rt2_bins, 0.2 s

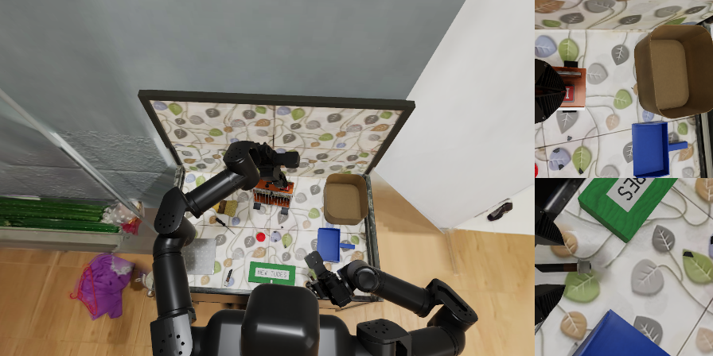R 226 -148 47, 22 15 -96, 57 -82 0, 41. L 551 -9 203, -6 -42 -91, -99 14 0, 0. Camera 51 26 1262, 44 2 -90, 5 -100 0

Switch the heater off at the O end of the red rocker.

0 128 128 128 128 128 128 146 128 128 126 128 128 128 255
